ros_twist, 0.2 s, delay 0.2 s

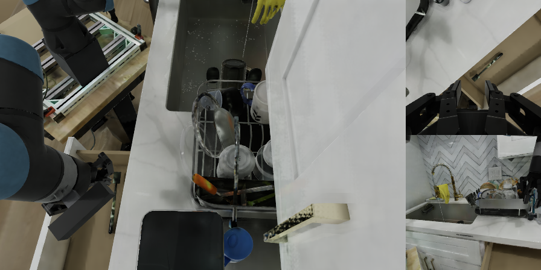R 603 -273 427, -11 15 -98, -9 -99 -14, 36. Camera 866 -243 951, -30 34 -89, 75 66 -1

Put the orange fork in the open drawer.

twist: {linear: {x: 0.156, y: 0.181, z: 0.079}, angular: {x: -0.12, y: -0.43, z: 0.57}}
gripper: {position: 0.036}
